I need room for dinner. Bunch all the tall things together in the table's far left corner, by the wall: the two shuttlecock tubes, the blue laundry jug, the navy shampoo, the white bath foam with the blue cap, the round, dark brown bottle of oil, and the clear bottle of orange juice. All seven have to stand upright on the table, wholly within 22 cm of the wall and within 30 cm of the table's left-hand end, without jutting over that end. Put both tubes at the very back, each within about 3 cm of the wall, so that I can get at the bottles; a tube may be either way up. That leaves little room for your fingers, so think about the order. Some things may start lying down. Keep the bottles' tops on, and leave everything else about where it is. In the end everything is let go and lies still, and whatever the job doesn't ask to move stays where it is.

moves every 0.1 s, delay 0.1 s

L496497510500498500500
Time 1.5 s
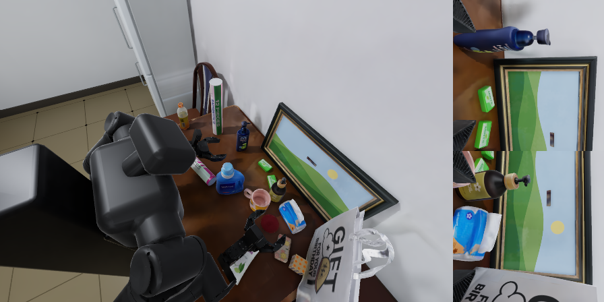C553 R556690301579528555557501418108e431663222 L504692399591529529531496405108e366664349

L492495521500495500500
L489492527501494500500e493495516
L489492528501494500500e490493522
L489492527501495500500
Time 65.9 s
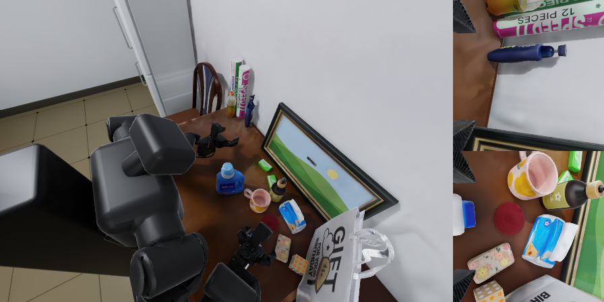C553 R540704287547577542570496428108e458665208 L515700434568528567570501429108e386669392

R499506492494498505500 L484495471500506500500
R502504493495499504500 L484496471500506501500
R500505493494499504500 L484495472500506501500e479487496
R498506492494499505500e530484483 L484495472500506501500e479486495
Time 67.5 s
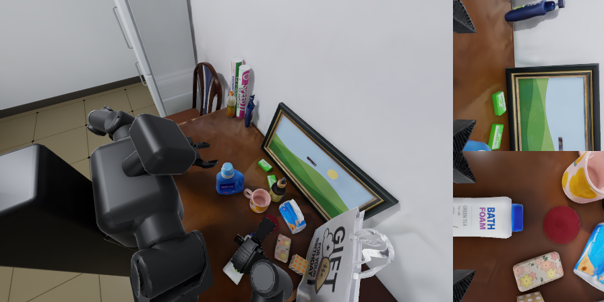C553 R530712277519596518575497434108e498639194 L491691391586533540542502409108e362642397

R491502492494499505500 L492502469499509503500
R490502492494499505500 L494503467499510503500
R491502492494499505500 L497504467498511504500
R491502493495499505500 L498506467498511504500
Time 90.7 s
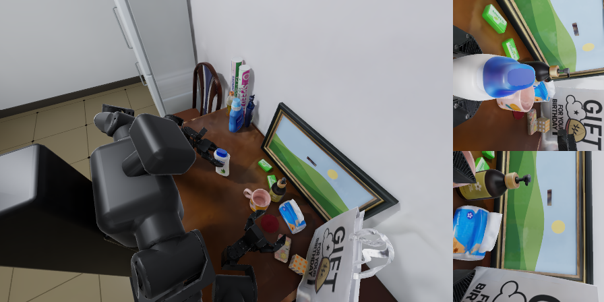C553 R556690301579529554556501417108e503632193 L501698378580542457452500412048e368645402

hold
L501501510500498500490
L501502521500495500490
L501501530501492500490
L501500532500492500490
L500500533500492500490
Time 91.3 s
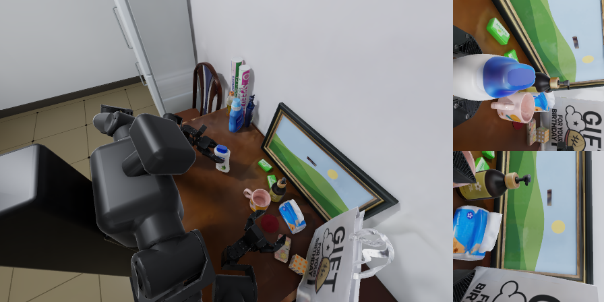C553 R556690301579529554556501417108e503632193 L502698384582541461457501410048e367645401

L500500534500492500490
L499499534500492500490
L499500534500492501490
L498501534500493501490
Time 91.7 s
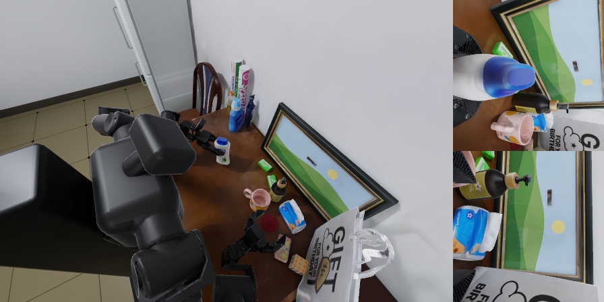C553 R556690301579529554556501417108e503632193 L502697397586541470467501406048e366645400

L498500534500493500490
L498499534501492500490
L498499533501492500490
L497500534500493501490
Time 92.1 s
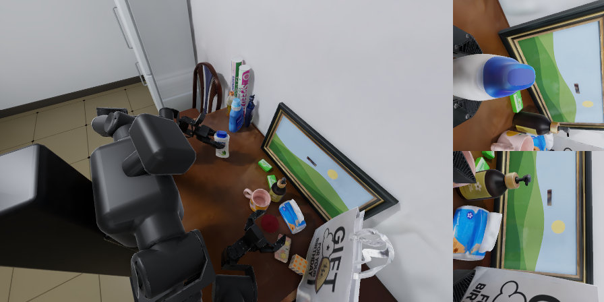C553 R556690301579529554556501417108e503632193 L501696411589541480477501403048e366646399

L496501535500493501490
L496500535500493500490e501506496
L495500533500492500490e501506496
L494501534500492500490
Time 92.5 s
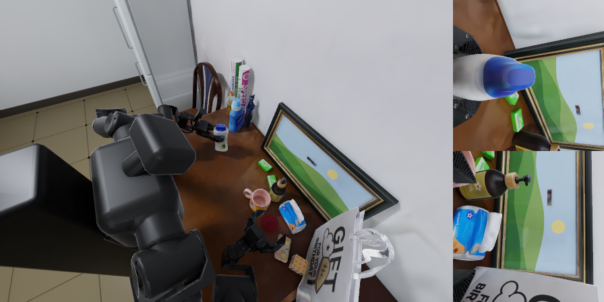C553 R556690301579529554556501417108e503632193 L500697424590542488486500401048e366647398

L494501534500493501490
L493501534500493501490
L494500533501493500490
L493501533501493500490
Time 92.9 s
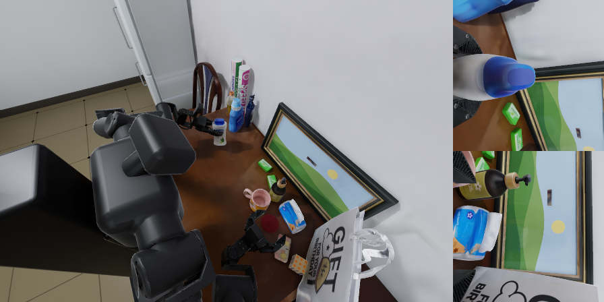C553 R556690301579529554556501417108e503632193 L498697436590542496496500400048e367648398

L493501534500493501490
L493500534500493501490
L494500534500492500490
L494501534500492500490
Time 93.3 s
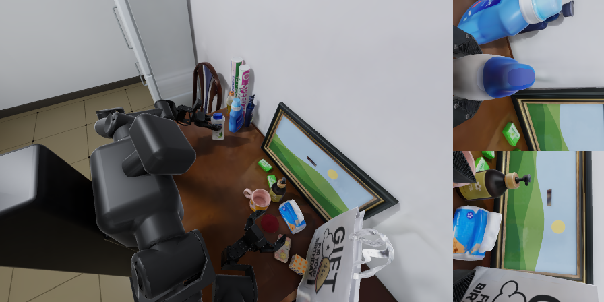C553 R556690301579529554556501417108e503632193 L495697448590543505505500400048e368648399

L494501534500492500490
L495501534501491500490
L496500534501490500490
L497500533500490500490
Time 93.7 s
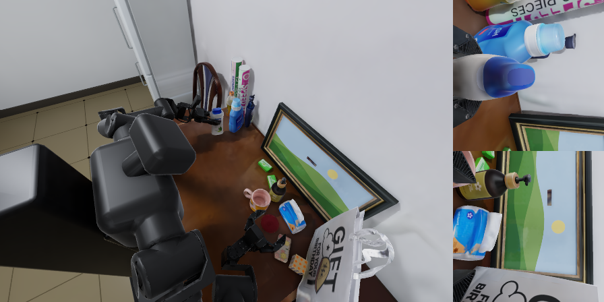C553 R556690301579529554556501417108e503632193 L493697461589543516517501401048e370650400

L497501533500490500490
L498500533500489500490
L500500533500488499490
L503500532500488499490e515513502
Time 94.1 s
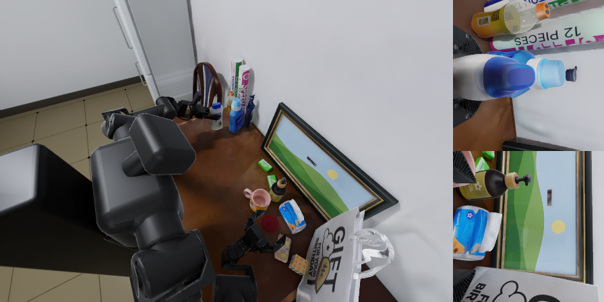C553 R556690301579529554556501417108e503632193 L492698474586543529532501405048e374652402

L505502532500489499490
L510502531500491499490
L513504529500493499490
L517506525500496500490
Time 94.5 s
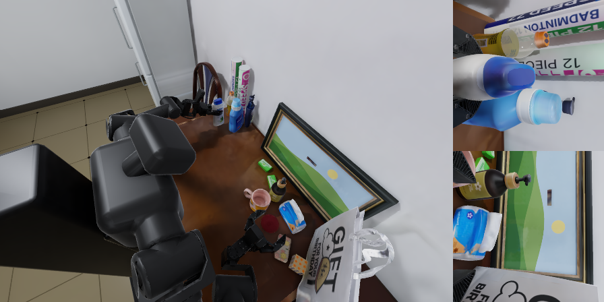C553 R556690301579529554556501417108e503632193 L495699486581542541545500411048e381656404

L520507523
L522506521
L520505517
L515503513
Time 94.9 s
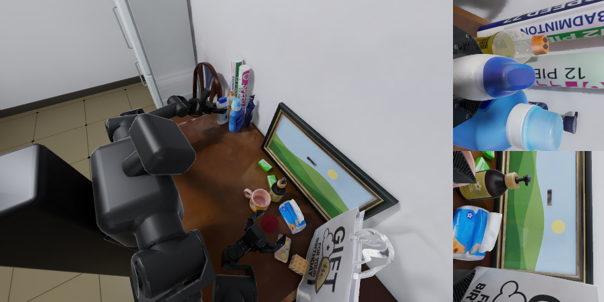C553 R556690301579529554556501417108e503632193 L502702493580542542547500412048e389658408

L511504511
L509505509
L508505507
L506503506
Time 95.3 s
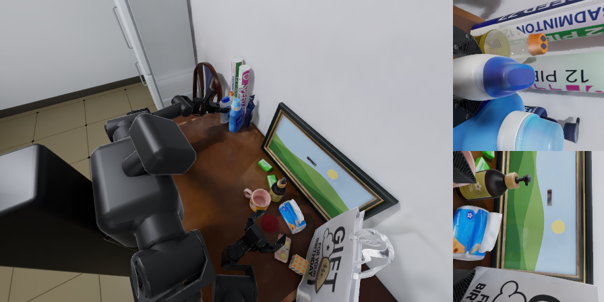C553 R556690301579529554556501417108e503632193 L507704497580542542547500412048e396659411

L504502504
L502504503
L501506503
L501508502
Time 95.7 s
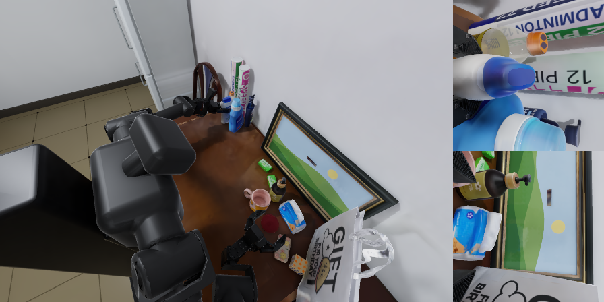C553 R556690301579529554556501417108e503632193 L508705499580542542547500412048e399660411

L501506502
L501502502
hold
hold
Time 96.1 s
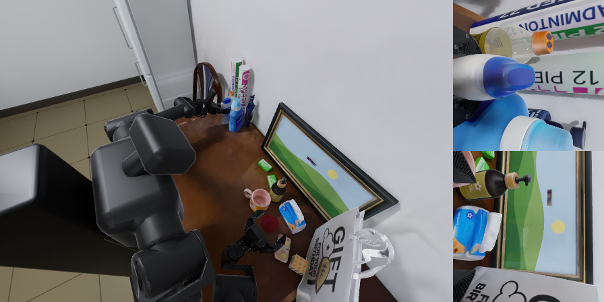C553 R556690301579529554556501417108e503632193 L509708499580542542547500412048e400660411

hold
L499501501500499500514
L500501500500499500512
L500500500500500500510
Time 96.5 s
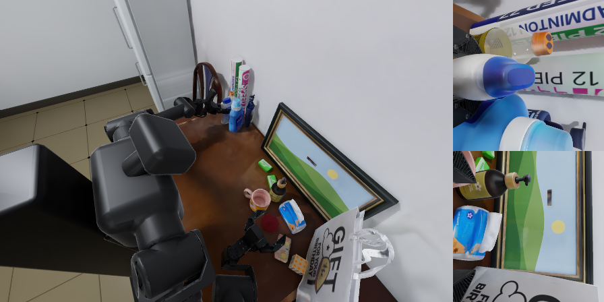C553 R556690301579529554556501417108e503632193 L509708499580542543547500412048e400660411

L499504499
L498504499
L498503499
L499502500
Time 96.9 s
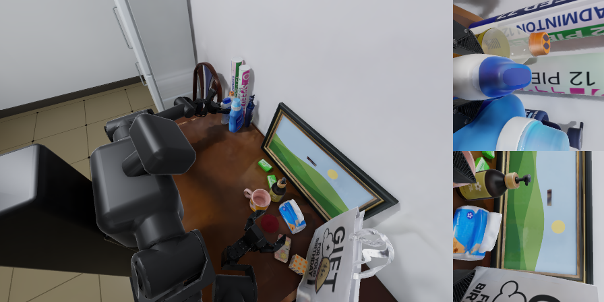C553 R556690301579529554556501417108e503632193 L509707499580541543547500412058e400660411

L491497495
L483492490
L476490487
L474489486
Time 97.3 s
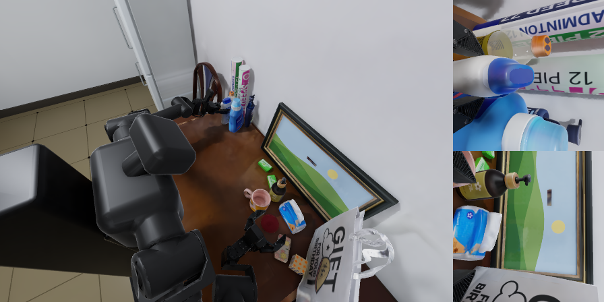C553 R556690301579529554556501417108e503632193 L506706498580541543547500412058e396660410

L474489484
L476488482
L485489476501501500500
L492490472
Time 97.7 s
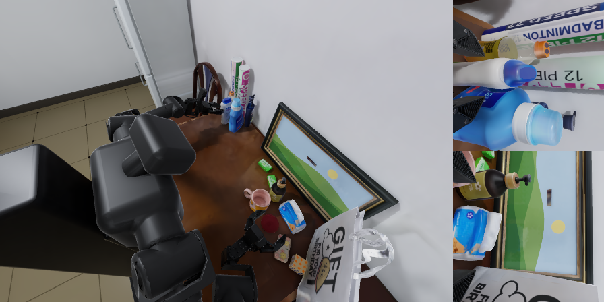C553 R556690301579529554556501417108e503632193 L496700490580541543547500412058e383657406

L499492468500502500500
L502492469
L506492469500502500540
L508493469500502500540
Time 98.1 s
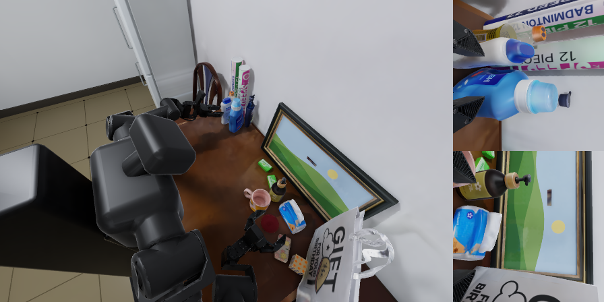C553 R556690301579529554556501417108e503632193 L496696479581541542546501411062e377656401

L509493469500501500540
L510494469500501499523
L512494469500502500511
L512495469499503501500
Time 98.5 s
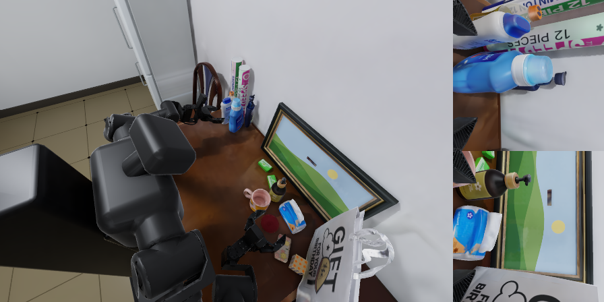C553 R556690301579529554556501417108e503632193 L499694468582540541545501411104e374657398

L513494469499503501500
L512495470500503502500
L513496469500503502500
L513495469499503502500e505505499
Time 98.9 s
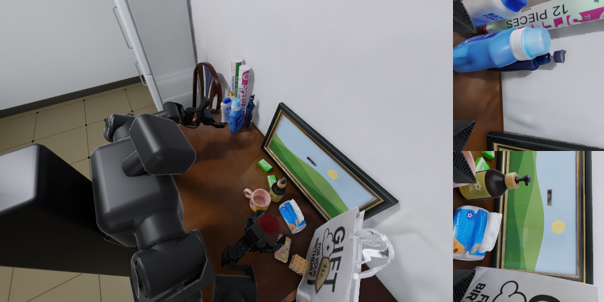C553 R556690301579529554556501417108e503632193 L504692455582543538542502409108e374657397

L514494469499504503500
L515493470499504502500
L515493470499504503500
L515494470499504504500
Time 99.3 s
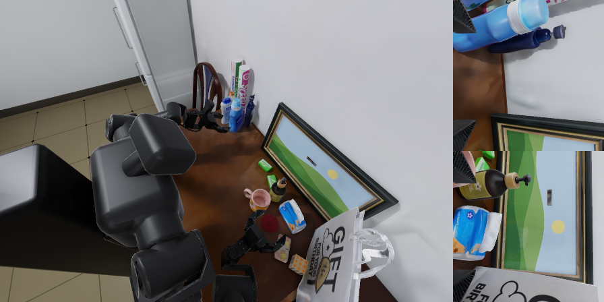C553 R556690301579529554556501417108e503632193 L509691443582547534537502407108e377658398

L516492471499504503500
L516493471499504503500
L516494471499505504500
L516493470499505505500
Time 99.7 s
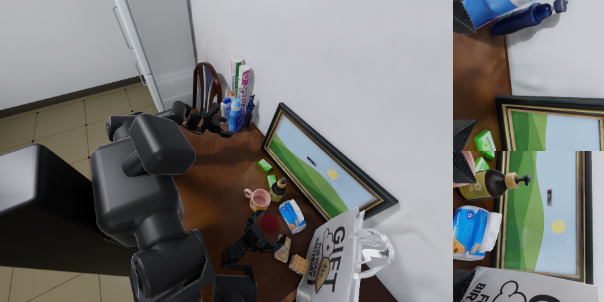C553 R556690301579529554556501417108e503632193 L514689432580553529533502406108e383660402

L516493471499504505500
L517492471499505504500
L517493471499505504500
L517495472499504504500
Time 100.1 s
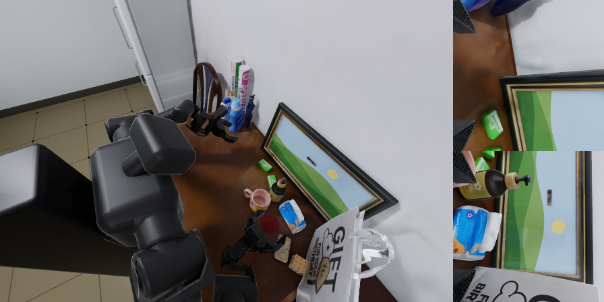C553 R556690301579529554556501417108e503632193 L519688421577559524528502404108e391662406

L517497472499504503500
L517498472499504503500
L516500471499503503500
L517500471499503502500
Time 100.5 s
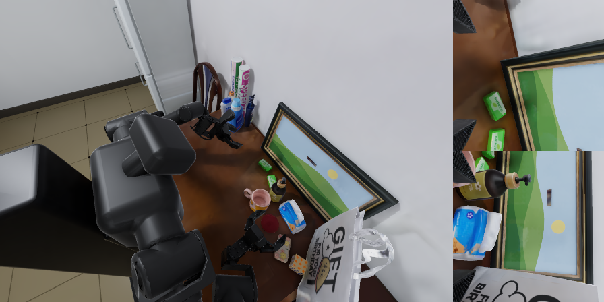C553 R556690301579529554556501417108e503632193 L525687409574564519522503403108e405666407

L516502471499503502500
L515503472499502502500
L515505471e522503498
L515506470499502501500e520502498
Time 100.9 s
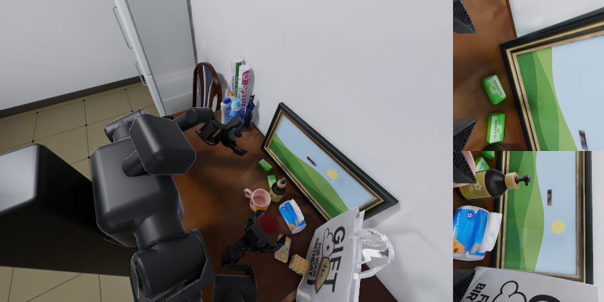C553 R556690301579529554556501417108e503632193 L530688399573566517520503402108e415669405

L514507470499502502500
L515506471
L515507471499501501500
L514508471
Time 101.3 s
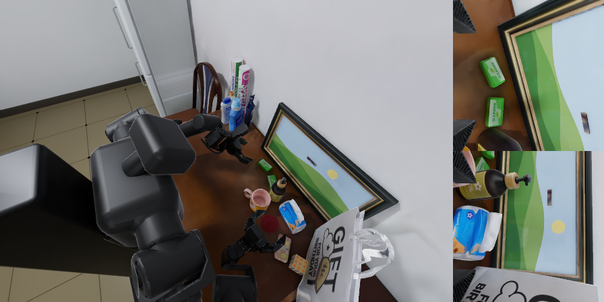C553 R556690301579529554556501417108e503632193 L537691386572568515518502402108e423672401

L514509471
L514509471e515506487
L513510471e514505487
L514510472
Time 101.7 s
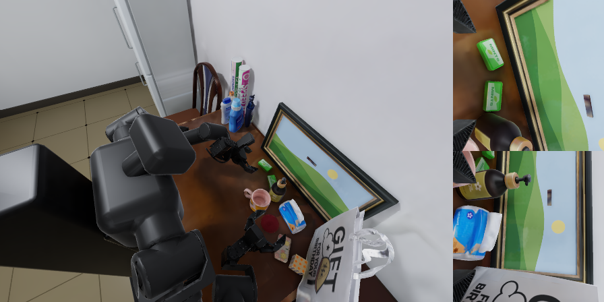C553 R556690301579529554556501417108e503632193 L542694376572568514518501402108e429675396

L513510471
L513510472499501499500
L513511472
L512512472499500500500
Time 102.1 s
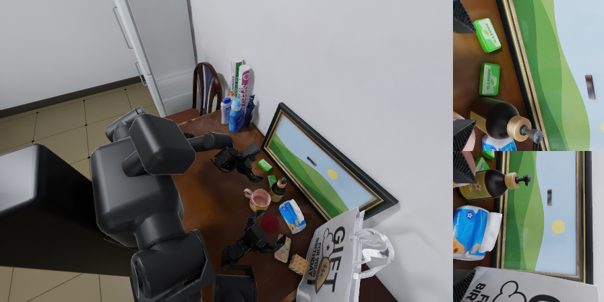C553 R556690301579529554556501417108e503632193 L547698366573567514518501402108e435677390

L513512471499499499500
L513512472
L507509481
L506508484e507498501
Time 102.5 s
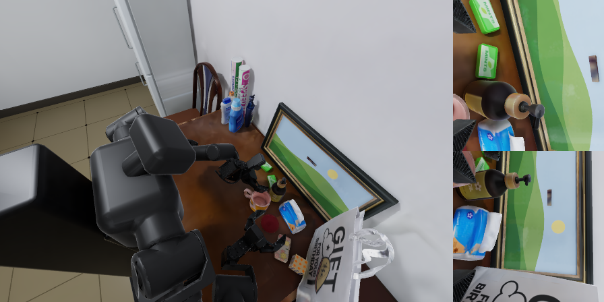C553 R556690301579529554556501417108e503632193 L553702354573566514519500402108e439679382

L508507486500499499500e508497502
L507508485
L504506490
L504504491
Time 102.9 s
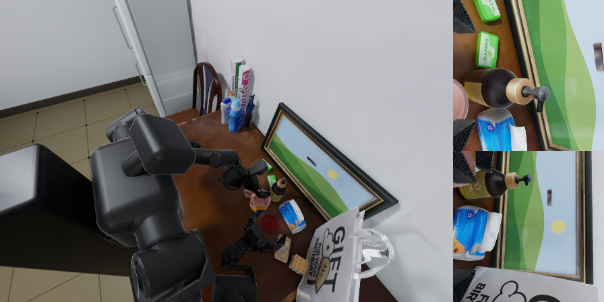C553 R556690301579529554556501417108e503632193 L555705349574566515520500402108e441678381

L504503492501500499500
L504504491e506496505
L503504492e506495507
L503503496
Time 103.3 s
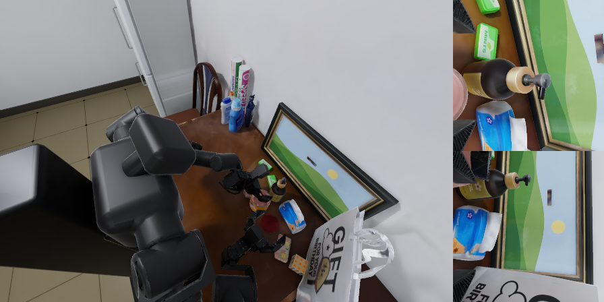C553 R556690301579529554556501417108e503632193 L557706345574565515520500402108e443678381

L503503494500499499500
L504503494
L501504494e505497505
L500503498e504496507
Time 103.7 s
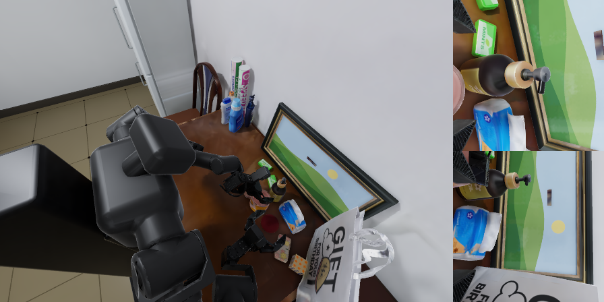C553 R556690301579529554556501417108e503632193 L558707343575564516520500402108e444678380

hold
hold
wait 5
L507508503
L514516506
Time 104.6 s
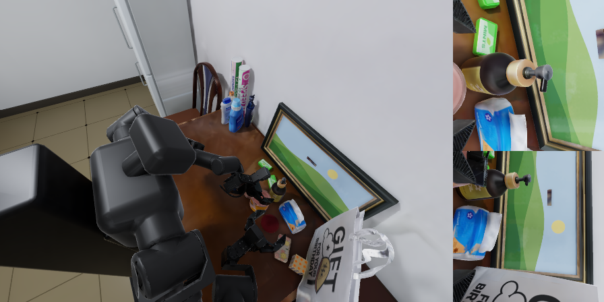C553 R556690301579529554556501417108e503632193 L558708343575564516520500402108e445677382

L517519508
L518517506
L519516505e515492503
L519516504e516491503
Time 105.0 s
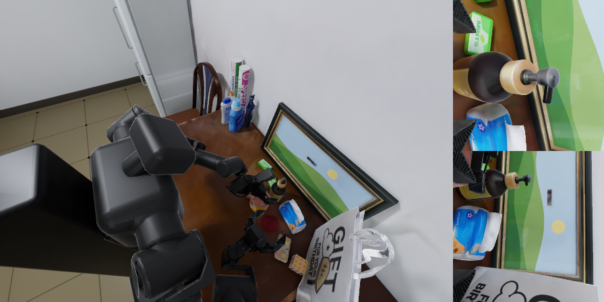C553 R556690301579529554556501417108e503632193 L565715346575565516520500402108e448675382

L517513504
L515512503
L512509501500500500491
L509507501500500500491
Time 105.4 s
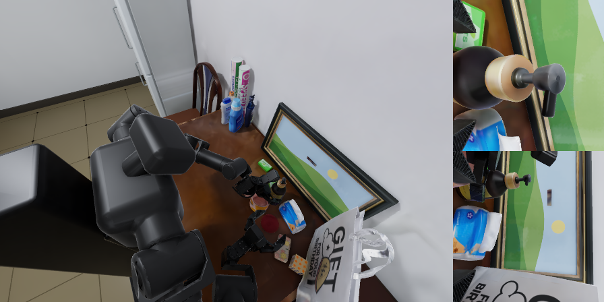C553 R556690301579529554556501417108e503632193 L571720347575564516520500402108e453673382

L505503500500500500460e506495503
L502501500500500500460e504496504
L500499501501500500460
L500500500500500500460
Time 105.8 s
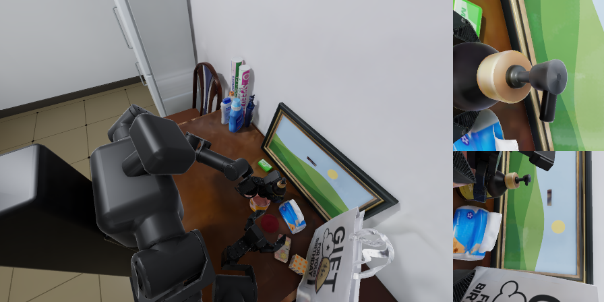C553 R556690301579529554556501417108e503632193 L574722347575564516520500402075e455672382

L500500500500500500460
L500500500500500500460
L500500500500500500460
L500494499
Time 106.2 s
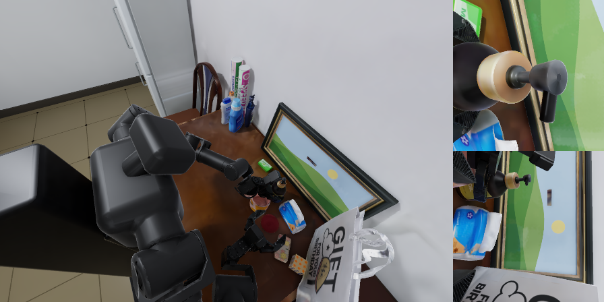C553 R556690301579529554556501417108e503632193 L574722348575564516521500402074e455672382

L500488500
L501475500
L503463500
L505471499
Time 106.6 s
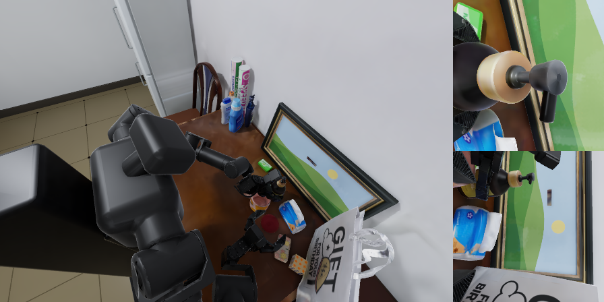C553 R556690301579529554556501417108e503632193 L572720348573566516520501402074e456671383

L504486500e504495506
L501496500e503496505
L502496501
L503496500
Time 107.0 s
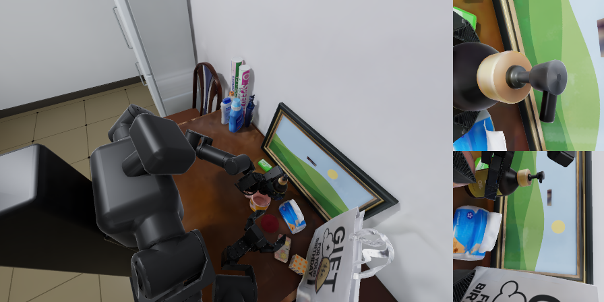C553 R556690301579529554556501417108e503632193 L573714347574565516520500402074e457669385

L502496499
L502497499
L501497500
L501498500
hold
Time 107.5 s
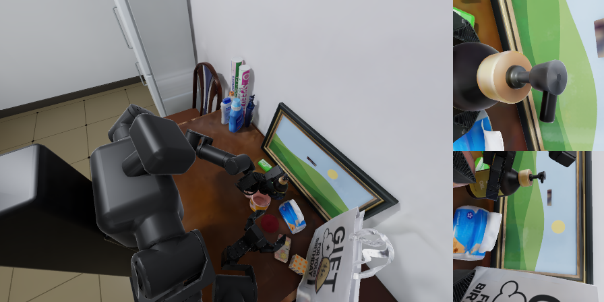C553 R556690301579529554556501417108e503632193 L573713348575565516520500402074e457669385

hold
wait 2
L498497509500502500490
L495494519
L493489529501503500490
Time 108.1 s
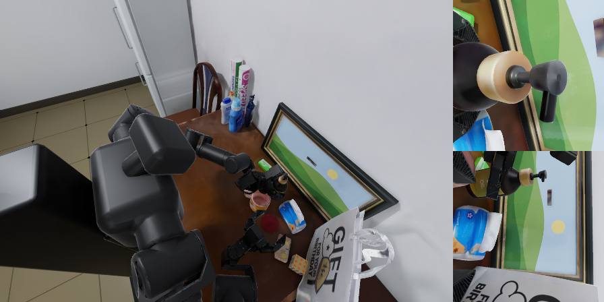C553 R556690301579529554556501417108e503632193 L573712349575565514519500402074e456669387

L492487528500504500490
L491486530
L490488530501502499490
L489490529
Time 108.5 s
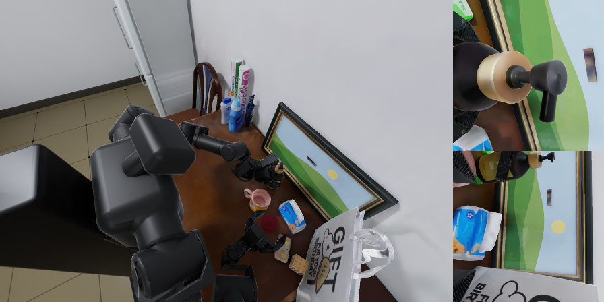C553 R556690301579529554556501417108e503632193 L569707361575565511515500401074e451666397

L488490530
L487491529
L486492529
L485494528500498500490
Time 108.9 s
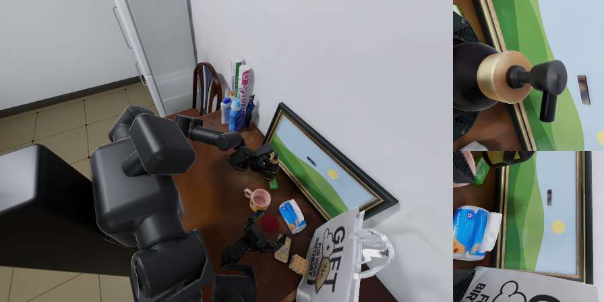C553 R556690301579529554556501417108e503632193 L565704372576564511514500401074e444663405

L484495528
L483496527500497500490
L483497529500496501490
L482498527499496501490
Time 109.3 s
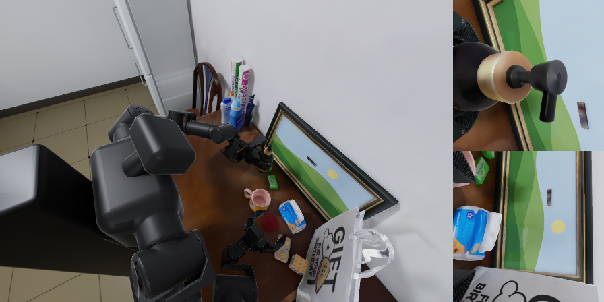C553 R556690301579529554556501417108e503632193 L559702382576564513516500401074e438660411

L482498528500496500490
L481500528500495500490e476499506
L480501526500495500490e477500504
L479501526500494500490
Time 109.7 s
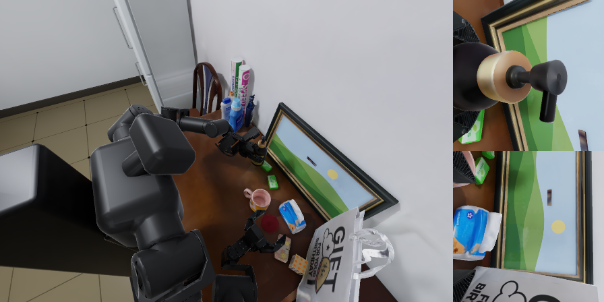C553 R556690301579529554556501417108e503632193 L551701394574565518523500403074e428658415

L479501527500494501490
L479502526500493501490
L479503526500492500490
L478504525500492500490
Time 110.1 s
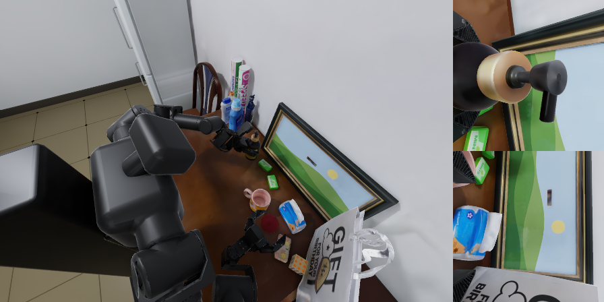C553 R556690301579529554556501417108e503632193 L544701405572565524532500405074e420656418

L477505525500492501490
L477505525500492501490
L477505524500492501490
L477506524500491501490e480498498
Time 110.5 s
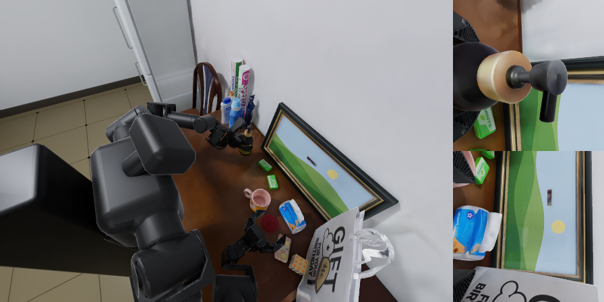C553 R556690301579529554556501417108e503632193 L535702415569565532543500410074e412654419

L477506524500491500490e481499497
L477506524500491500490
L476507524500491501490
L477506524500491501490
